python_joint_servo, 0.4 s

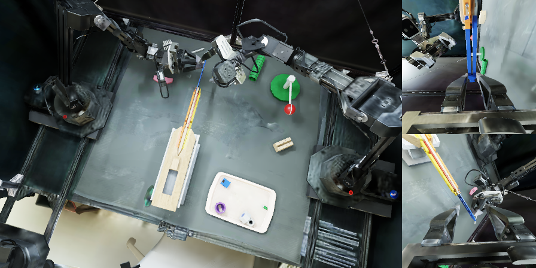R joints -34 18 2 52 46 -129, 195 50 178, -21 71 -67, 47 67 57, 61. L joints 57 31 41 59 -80 74, 255 83 107, -1 -100 -1, -2 1 -100, 20. Camera -204 -40 936, 24 7 -97, 26 -97 0
right.servo_j([-0.589, 0.319, 0.026, 0.902, 0.807, -2.247])
right.gripper.move(0.061)
left.servo_j([1.000, 0.549, 0.710, 1.025, -1.398, 1.289])
left.gripper.move(0.020)

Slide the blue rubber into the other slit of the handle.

right.servo_j([-0.598, 0.331, 0.023, 0.907, 0.810, -2.249])
right.gripper.move(0.062)
left.servo_j([0.975, 0.521, 0.754, 0.996, -1.411, 1.320])
left.gripper.move(0.000)
